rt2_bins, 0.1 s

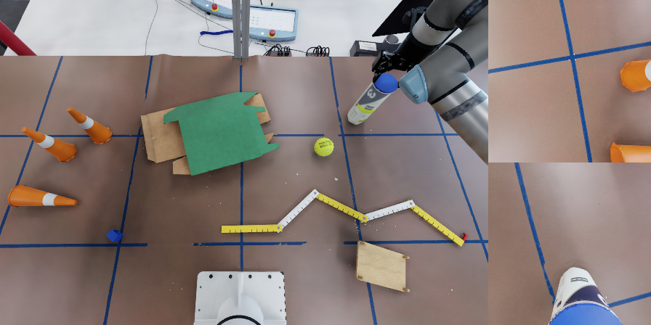R 669 -469 216, 0 0 -100, -27 -96 0, 73. L 454 814 227, 5 1 -100, -19 -98 -2, 88. Camera 188 -8 796, 35 -1 -94, -2 -100 1

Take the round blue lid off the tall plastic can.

0 128 128 132 128 128 128 160 128 128 128 128 128 128 0
